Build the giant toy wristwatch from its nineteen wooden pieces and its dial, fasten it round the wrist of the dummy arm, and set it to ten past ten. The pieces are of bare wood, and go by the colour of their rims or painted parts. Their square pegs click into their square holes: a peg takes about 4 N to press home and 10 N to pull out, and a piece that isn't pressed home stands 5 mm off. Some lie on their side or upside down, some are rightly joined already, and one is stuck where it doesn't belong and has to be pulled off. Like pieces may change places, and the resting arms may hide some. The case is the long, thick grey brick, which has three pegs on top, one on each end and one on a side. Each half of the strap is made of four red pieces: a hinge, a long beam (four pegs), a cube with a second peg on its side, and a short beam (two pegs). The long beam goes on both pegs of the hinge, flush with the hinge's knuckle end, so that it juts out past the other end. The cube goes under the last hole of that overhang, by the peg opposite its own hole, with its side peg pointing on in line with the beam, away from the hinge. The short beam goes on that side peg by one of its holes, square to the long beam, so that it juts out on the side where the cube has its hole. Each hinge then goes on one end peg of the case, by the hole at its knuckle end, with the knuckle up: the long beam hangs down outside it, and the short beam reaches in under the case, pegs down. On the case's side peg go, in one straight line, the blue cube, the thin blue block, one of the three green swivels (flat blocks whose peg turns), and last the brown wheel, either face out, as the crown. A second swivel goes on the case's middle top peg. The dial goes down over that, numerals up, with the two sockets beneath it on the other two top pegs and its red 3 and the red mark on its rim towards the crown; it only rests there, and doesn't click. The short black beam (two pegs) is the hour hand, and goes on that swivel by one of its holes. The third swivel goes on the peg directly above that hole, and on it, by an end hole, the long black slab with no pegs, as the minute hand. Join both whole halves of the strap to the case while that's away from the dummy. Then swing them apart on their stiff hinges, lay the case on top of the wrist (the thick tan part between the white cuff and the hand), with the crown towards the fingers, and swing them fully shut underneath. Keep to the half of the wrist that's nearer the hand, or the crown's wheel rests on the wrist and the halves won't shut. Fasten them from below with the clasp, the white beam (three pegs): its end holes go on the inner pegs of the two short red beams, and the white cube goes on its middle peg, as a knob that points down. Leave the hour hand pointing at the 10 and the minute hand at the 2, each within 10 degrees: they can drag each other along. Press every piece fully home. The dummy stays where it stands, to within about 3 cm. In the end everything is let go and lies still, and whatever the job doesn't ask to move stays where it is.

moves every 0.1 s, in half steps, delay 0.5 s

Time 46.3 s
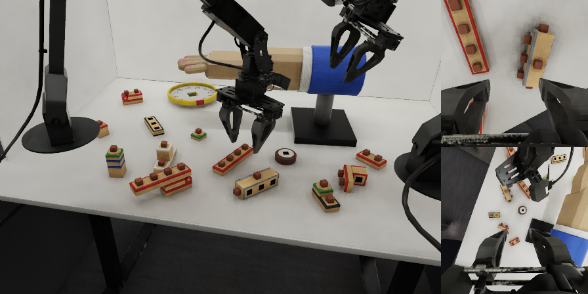C531 R561557415465593509481484597052 L510592409496599490429504570057

L375496516478462513500
L377508515478462511500
L376520513478462511500
L380536514480462510500
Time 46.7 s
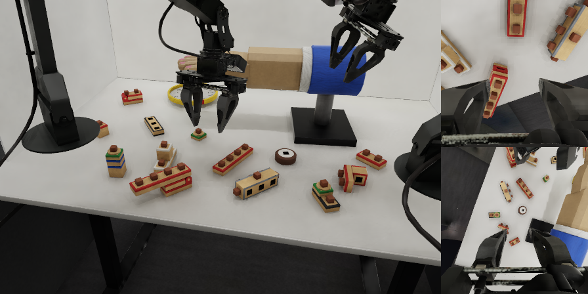C531 R561557415465593509481484597052 L490585413494597478415506553057

L382550510478464511500
L387564505478466511500
L392572502478468511500
L419572494483476508500
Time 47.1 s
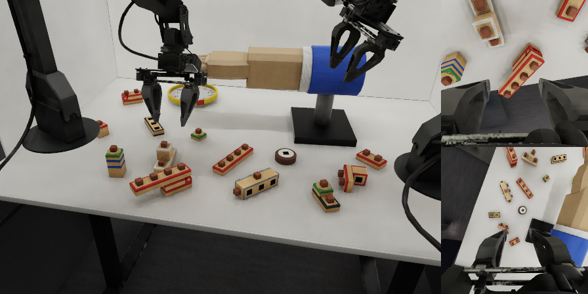C531 R561557415465593509481484597052 L470586418495594466405506531057

L444570485487484505500
L472546481491494504500
L486522482494498501500
L495506485
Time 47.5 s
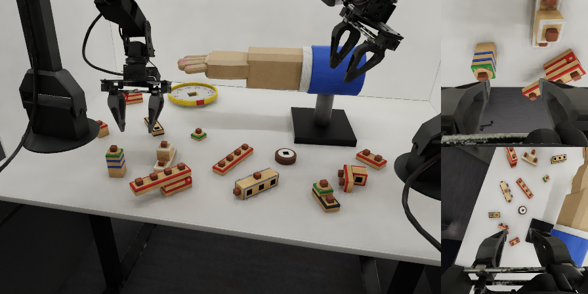C531 R561557415465593509481484597052 L451595422498590456401502510057

L495504485
L495502485494498501500
L495504485494498501500
L496502489
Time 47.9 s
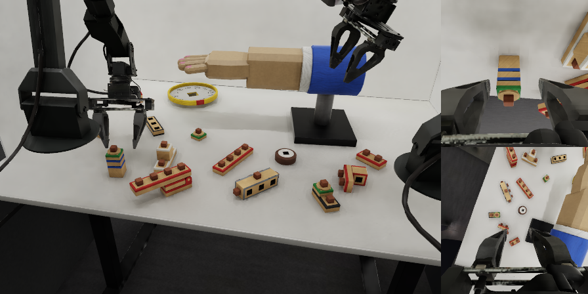C531 R561557415465593509481484597052 L445603422499588453400500504057

L496502493
L499500494
hold
hold
